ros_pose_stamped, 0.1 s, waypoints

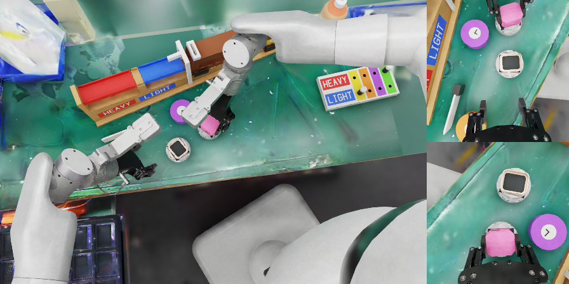R 414 -7 40, -18 44 -88, 93 36 -1, 43. L 417 178 77, 7 -46 -88, -99 -14 0, 53. Camera 192 124 948, 19 -12 -97, -53 -85 0
right_pose: {position: {x: 0.4142, y: -0.0075, z: 0.0397}, orientation: {x: -0.549, y: -0.799, z: -0.133, w: 0.204}}
right_gripper: {position: 0.0435}
left_pose: {position: {x: 0.4171, y: 0.1785, z: 0.0775}, orientation: {x: 0.733, y: -0.636, z: 0.181, w: 0.157}}
left_gripper: {position: 0.0534}

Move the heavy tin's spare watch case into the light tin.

right_pose: {position: {x: 0.4089, y: -0.0160, z: 0.0597}, orientation: {x: -0.550, y: -0.799, z: -0.136, w: 0.203}}
right_gripper: {position: 0.0350}
left_pose: {position: {x: 0.4161, y: 0.1673, z: 0.0775}, orientation: {x: 0.735, y: -0.632, z: 0.185, w: 0.160}}
left_gripper: {position: 0.0532}
